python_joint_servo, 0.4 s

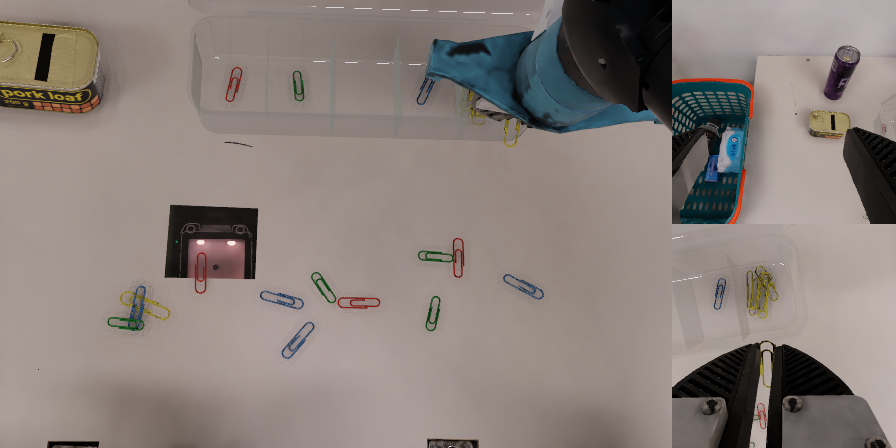R joints 21 86 -59 -9 52 37, 315 -194 95, 30 -1 -95, -16 -99 -4, 8. L joints -1 42 -69 0 68 0, 213 290 338, 80 0 -60, 1 -100 2, 94. Camera 7 -11 699, 34 -7 -94, -1 -100 7
right.servo_j([0.358, 1.508, -1.033, -0.162, 0.903, 0.642])
right.gripper.move(0.008)
left.servo_j([-0.013, 0.739, -1.202, -0.006, 1.191, 0.004])
left.gripper.move(0.094)

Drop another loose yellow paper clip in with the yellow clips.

right.servo_j([0.335, 1.558, -1.077, -0.193, 0.826, 0.531])
right.gripper.move(0.004)
